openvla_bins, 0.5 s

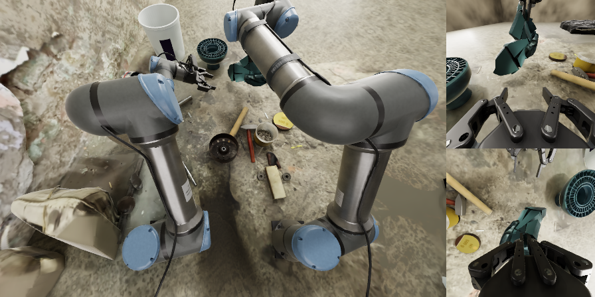R 135 -437 788, -5 26 96, -32 -92 23, 10. L -51 -362 891, 85 4 53, 20 90 -38, 79. Camera 769, 0 -40 -92

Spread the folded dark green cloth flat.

128 127 129 130 124 116 1 131 129 130 128 128 128 229
